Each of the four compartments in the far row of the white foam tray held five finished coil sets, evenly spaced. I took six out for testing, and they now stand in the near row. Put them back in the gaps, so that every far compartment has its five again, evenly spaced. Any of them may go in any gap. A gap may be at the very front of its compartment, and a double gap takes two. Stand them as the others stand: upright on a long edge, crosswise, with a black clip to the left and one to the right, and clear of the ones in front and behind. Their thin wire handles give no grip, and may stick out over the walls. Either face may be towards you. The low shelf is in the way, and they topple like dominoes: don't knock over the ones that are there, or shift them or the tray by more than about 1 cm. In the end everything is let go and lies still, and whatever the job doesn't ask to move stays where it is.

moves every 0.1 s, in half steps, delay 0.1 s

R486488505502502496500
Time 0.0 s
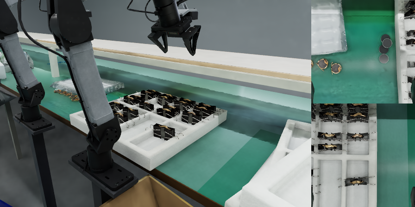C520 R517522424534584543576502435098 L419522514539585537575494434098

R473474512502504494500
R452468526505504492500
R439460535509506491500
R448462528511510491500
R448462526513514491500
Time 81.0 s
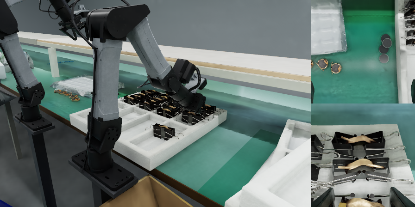C520 R541582457555553564574503433056 L419522514538585537575494434098

R498514500488502503490
R502512496488502503490
R507512493490504501490
R507510491490504501490
R503512492490502501490
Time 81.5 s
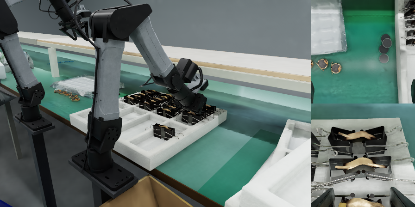C520 R541583457554558562574503433056 L419522514538585537575494434098

R502512494488502503490
R500512498490500505490
R496512504494496506490
R492510505496494506490
R494506506496496502490
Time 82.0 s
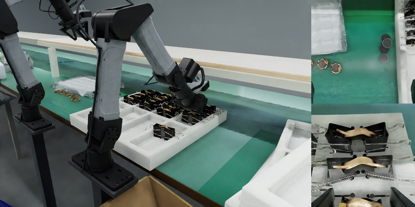C520 R542585458551562560574503433056 L419522514538585537575494434098

R498500506500496498490
R498500506
R496504504
R494506502
R494506500
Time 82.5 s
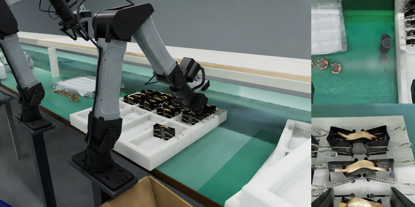C520 R542584459551561561574504433056 L419522514538585537575494434098

R494506500
R494506500
R494506500
R494506500
R494506500
R496506500
R496504500
R496504498
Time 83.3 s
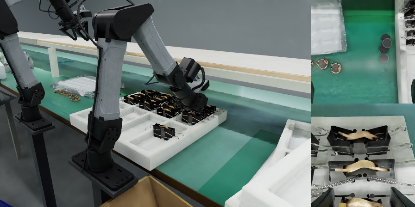C520 R542585458551561560575503434056 L419522514538585537575494434098

R498502498
R498502498
R498502498
R496502498
R498502498
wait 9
R498500500500500500540
R500500500500500500540
R500500500500500500525
hold
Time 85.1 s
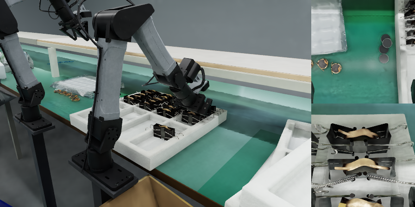C520 R542585458551561560575503434095 L419522514538585537575494434098

hold
hold
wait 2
R483498483498500502500
R469496467496500504500
R456470452
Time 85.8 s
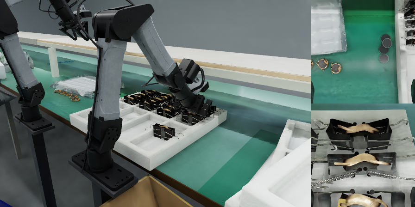C520 R539587456549564559575503434097 L419522514538585537575494434098

R454444448
R447424440504500496500
R443418433502500496500
R445442431500500498500
R453466438500500498500
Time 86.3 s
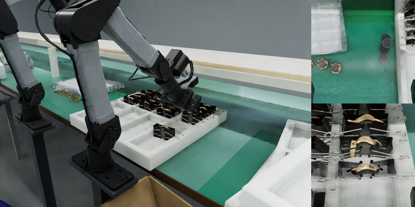C520 R526576443547566558575504434097 L419522514538585537575494434098

R462490447
R460498449498500502500
R458498446496500504500
R458500446
R464500453498500500500
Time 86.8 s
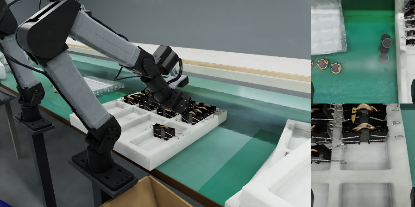C520 R516574431546569556575504434097 L419522514538585537575494434098

R467502459
R473504464498500500500
R476506468
R480508472
R487504481
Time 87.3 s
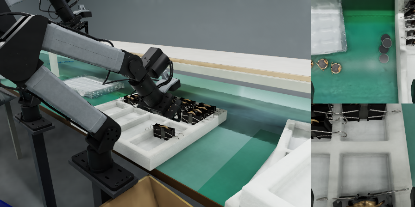C520 R508575423545571555575503434097 L419522514538585537575494434098

R491502485
R491502485
R493502487
R495500488
R493500487
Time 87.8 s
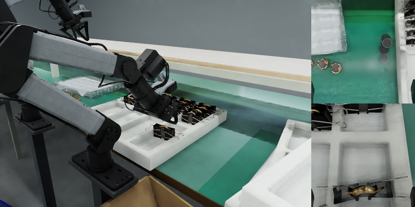C520 R506575420546570555575503434097 L419522514538585537575494434098

R491502487
R493502487
R500496494502500498500
R506494498
R506494500
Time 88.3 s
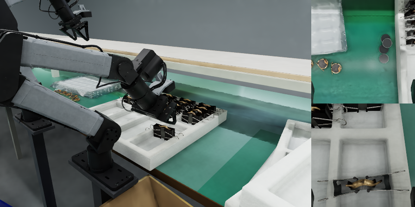C520 R505575418546569556575503434097 L419522514538585537575494434098

R504496500
R504496500
R506496500
R506496500
R504496500
R504494502
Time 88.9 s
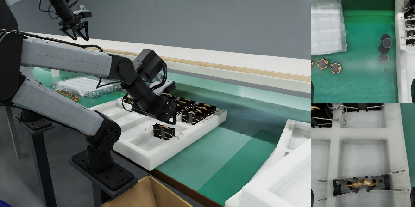C520 R505575418546569556575503434097 L419522514538585537575494434098

R504494502
R504494502
R504492502
R504492502
R504492502
R504492502
R504494502
R502494502
R502496500
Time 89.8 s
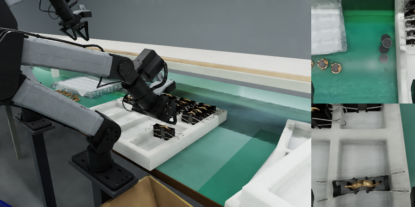C520 R505575418546569556575503434098 L419522514538585537575494434098

hold
hold
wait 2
R504508506500498498500
R507516513500496498500
R507528513500492502500
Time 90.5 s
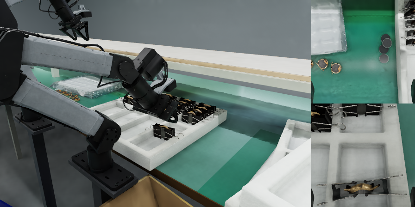C520 R507573420548566557575502434098 L419522514538585537575494434098

R499542510496488506500
R494550506495486508500
R488556501495486508500
R486554497496490506500
R484550497496492506500
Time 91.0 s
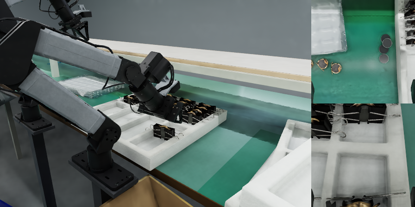C520 R510577422545566560579502439098 L419522514538585537575494434098

R482544495496494506500
R483544493495498508500
R485544491495498508500
R485538491495500508500
R485538491495500508500
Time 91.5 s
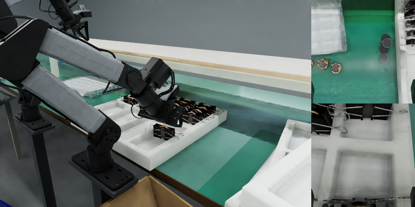C520 R510580423543566561581502441098 L419522514538585537575494434098

R485538491496500506500
R485536491496500506500
R483534489495500508500
R485530491496500506500
R485528491496500506500
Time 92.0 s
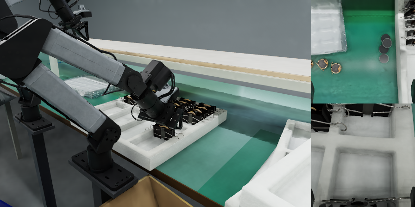C520 R510582423543566561581502441098 L419522514538585537575494434098

R485528491496500506500
R485528491496500506500
R489520493
R492510495
R496506498
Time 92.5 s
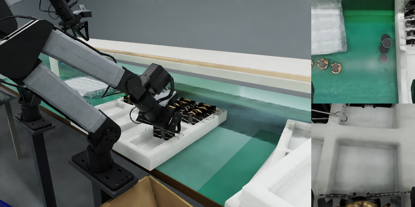C520 R508585422542568560580503441098 L419522514538585537575494434098

R498504498
hold
hold
hold
R500500500500500500460
R500500500500500500460
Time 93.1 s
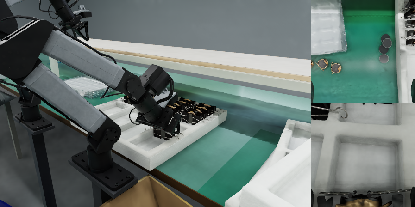C520 R508586421542569560580503441076 L419522514538585537575494434098

R500500500500500500469
R500500500500500500487
R500500500500500500490
R500500500500500500491
R500500500500500500491
R508460505504500496490
R515420509507500491490
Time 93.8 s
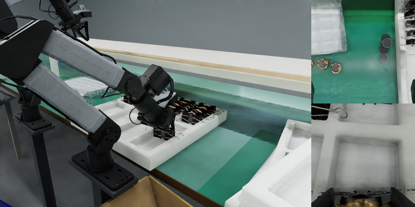C520 R508586421541569560580503441055 L419522514538585537575494434098

R525396518505504490490
R540376529507510489490
R553396544509514489490
R560418555513516487490
R561440559515516487490
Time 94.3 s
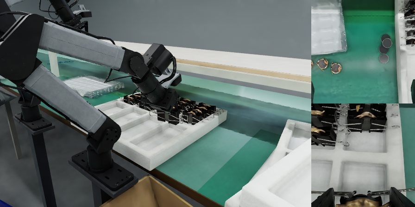C520 R512570426545566560579502439055 L419522514538585537575494434098

R563454561515518489490
R567460566515518489490
R550468548513514493490
R547480542508512495490
R550484548506508494490
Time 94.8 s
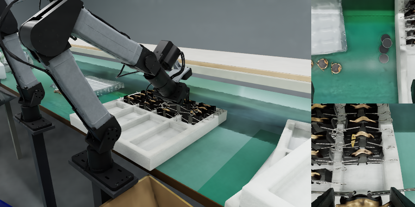C520 R522569437551561560575503434055 L419522514538585537575494434098

R550494552500504494490
R542504546496498494490
R524520526494498498490
R509530511492500499490
R502532504492500501490
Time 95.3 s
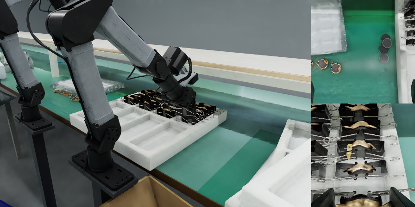C520 R528576443551564558574502433055 L419522514538585537575494434098

R500522502494500502490
R498526500494500502490
R502524504494500502490
R508526499494502502490
R512524495494504502490
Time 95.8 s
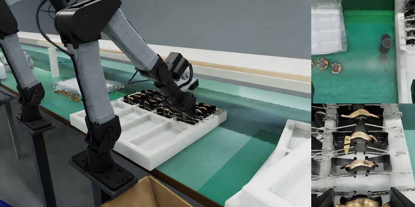C520 R528580443549567556574502433055 L419522514538585537575494434098

R513514493
R506510498498500500490
R502508502500498502490
R500510506502496504490
R500508506
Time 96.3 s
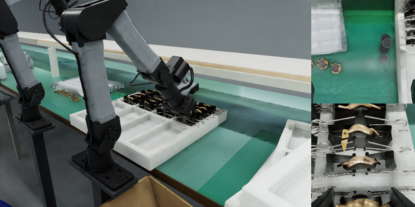C520 R528584443548569555574502433055 L419522514538585537575494434098

R502508506502496504490
R502510504
R502508504
R504502502
hold
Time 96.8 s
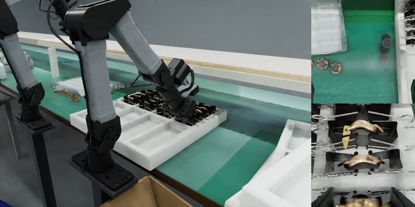C520 R528585444546569555575503434055 L419522514538585537575494434098

hold
hold
hold
hold
hold
hold
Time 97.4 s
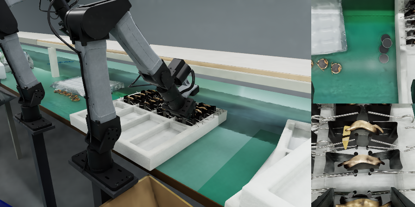C520 R528585444546569556575504434055 L419522514538585537575494434098

hold
hold
R502500502498502500540
R502500502498502500540
R502496502498502500525
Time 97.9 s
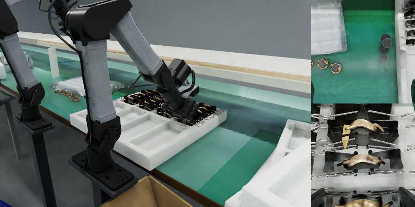C520 R528587444545570556575504434094 L419522514538585537575494434098

R502492502500502498505
R504492502
R504490504
R504490504
R504490502
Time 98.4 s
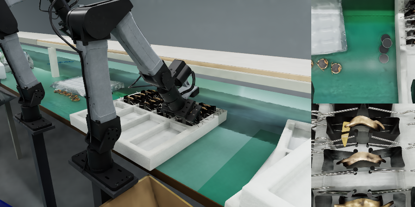C520 R528587444545570555575504434097 L419522514538585537575494434098

R508454505504500494500
R509416507509500491500
R502388498511500487500
R489384487511500489500
R463388483507504493500
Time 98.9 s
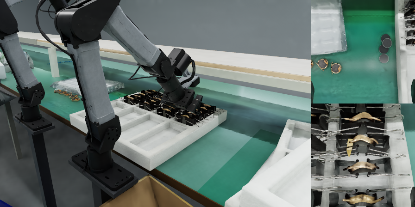C520 R528575443546568556575503434097 L419522514538585537575494434098

R449382488505508492500
R435380511509508493500
R428382528511508493500
R423396538510508495500
R423404540510510495500
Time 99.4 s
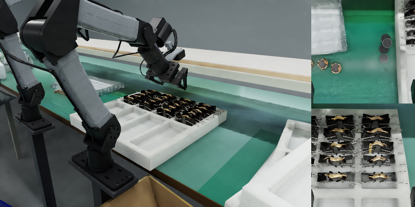C520 R513552444547567558576503435097 L419522514538585537575494434098

R435422539508512497500
R445438536506512498500
R457456531502512500500
R455460533500510500500
R451454534502508500500
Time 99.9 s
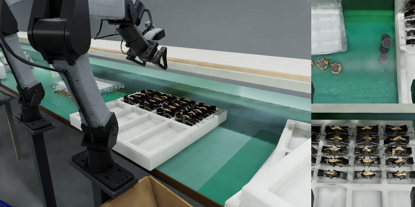C520 R497538453547565559577503436097 L419522514538585537575494434098

R462460529504506500500
R480474518502508500500
R489490511500506500500
R491494509
R494504506498502498500
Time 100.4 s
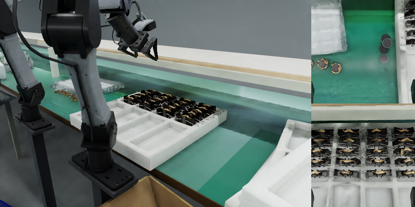C520 R490532457547566559576504435097 L419522514538585537575494434098

R498512502496502498500
R500518500494502500500
R500518500494502500500
R500518500494502500500
R500516498494500500500
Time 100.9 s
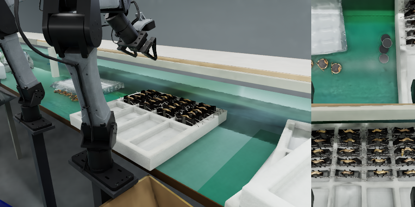C520 R490531458547565559575504434097 L419522514538585537575494434098

R500516498
R500516498
R500516498
R500516500
R500514498
R500512498
R498508498
R498504498
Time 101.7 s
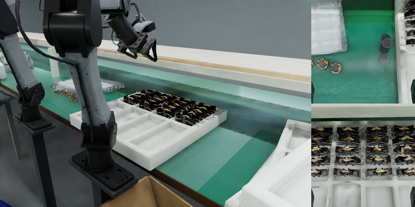C520 R490533458548567557575503434097 L419522514538585537575494434098

hold
hold
hold
hold
hold
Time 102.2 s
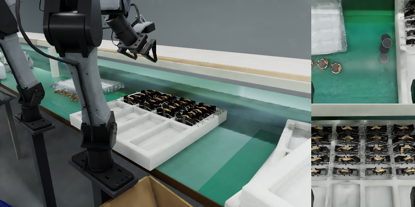C520 R489533457548567557575503434097 L419522514538585537575494434098

hold
hold
hold
hold
hold
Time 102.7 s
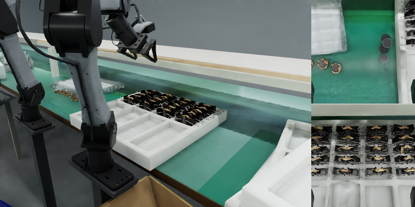C520 R489533457548567557575503434098 L419522514538585537575494434098

hold
hold
hold
hold
hold
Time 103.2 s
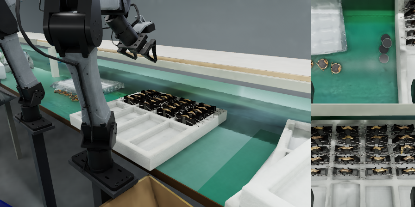C520 R489533457548567557575503434098 L419522514538585537575494434098

done
